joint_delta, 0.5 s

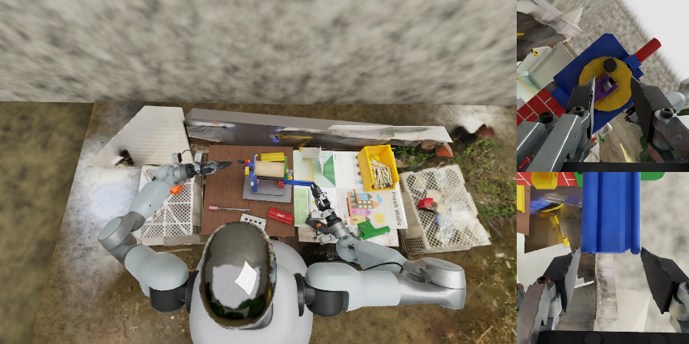R joints -38 6 -59 112 -25 -15 57, 390 -261 221, 90 44 -5, 5 0 100, 50. L joints 26 -41 27 -67 -87 19 75, 474 111 254, 13 -98 16, -65 4 76, 29. Camera 63 -34 1337, 33 1 -94, 3 -100 0

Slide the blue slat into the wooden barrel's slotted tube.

R502507501507498489493486 L500500500500500500500502
